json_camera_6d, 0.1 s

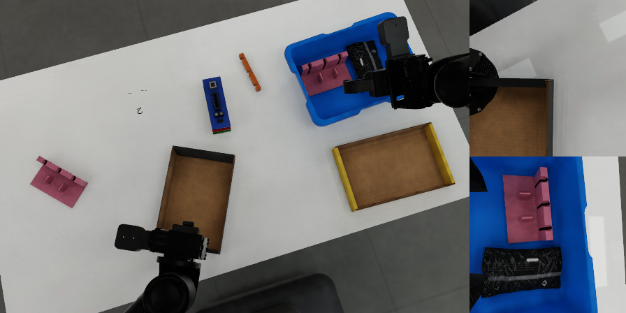R 309 -182 995, -15 -18 97, 96 -24 11, 87. L -105 213 965, 0 24 97, 15 -96 24, 8. Camera 1024, 0 -24 -97
{"right": {"position": [0.309, -0.182, 0.995], "rotation": [-0.215, -0.954, -0.210, 0.964, -0.241, 0.109], "gripper": 0.087}, "left": {"position": [-0.105, 0.213, 0.965], "rotation": [-0.988, -0.149, 0.038, 0.154, -0.959, 0.240], "gripper": 0.008}}

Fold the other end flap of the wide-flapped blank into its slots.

{"right": {"position": [0.356, -0.219, 1.017], "rotation": [-0.227, -0.950, -0.214, 0.967, -0.247, 0.070], "gripper": 0.088}, "left": {"position": [-0.100, 0.210, 0.965], "rotation": [-0.990, -0.136, 0.032, 0.140, -0.962, 0.235], "gripper": 0.000}}
